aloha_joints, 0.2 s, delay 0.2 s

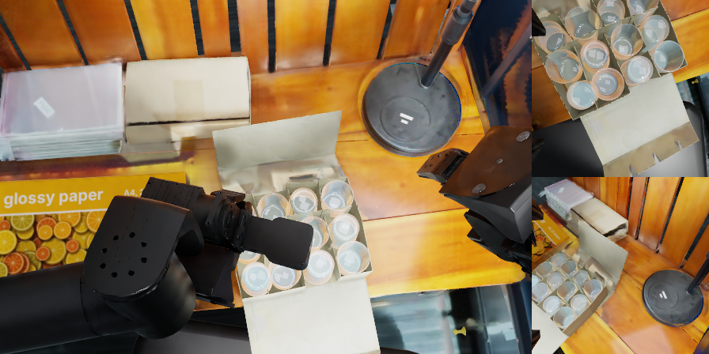R joints 31 -145 -1 -151 161 -18 6, 328 -177 317, 37 38 -85, -54 -65 -53, 94. L joints -32 39 -76 -127 -32 65 -77, 292 68 148, -4 -21 -98, -97 26 -1, 91. Camera 153 24 974, 29 0 -96, 0 -100 0
[-0.554, 0.683, -1.327, -2.214, -0.559, 1.129, -1.338, 0.87, 0.533, -2.524, -0.010, -2.634, 2.805, -0.313, 0.100, 0.90]

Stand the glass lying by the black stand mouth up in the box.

[-0.442, 1.039, -1.090, -2.362, -0.357, 0.904, -1.266, 0.90, 0.533, -2.524, -0.010, -2.634, 2.805, -0.313, 0.100, 0.90]
